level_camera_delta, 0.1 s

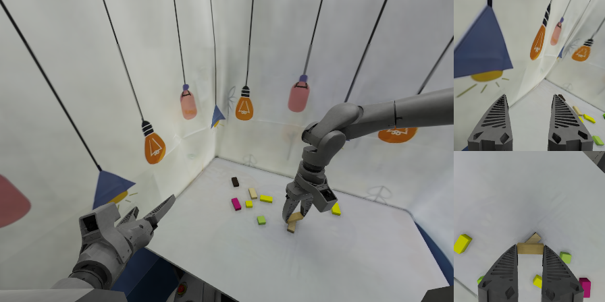R 254 536 367, 0 100 0, -96 0 -28, 67. L -235 417 328, 0 38 93, 95 -30 12, 119. Base. Camera 588, 0 55 84, 100 1 0

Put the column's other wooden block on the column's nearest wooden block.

R501501499500500500488 L500500500 B500500500
